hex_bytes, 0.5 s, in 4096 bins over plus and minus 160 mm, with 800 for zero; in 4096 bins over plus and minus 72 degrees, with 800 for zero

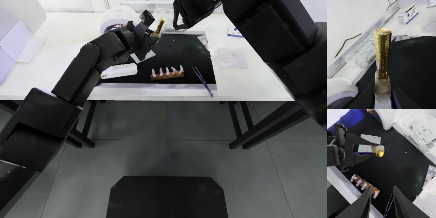R 50 226 407, -37 82 44, 72 -4 69, 35. L -30 311 470, 63 28 72, 58 44 -68, 20. Base. Camera 390, 0 86 50, 100 -1 0

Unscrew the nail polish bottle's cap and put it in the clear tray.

95F7C787886178379DA4F800800800800800800EA6800800800
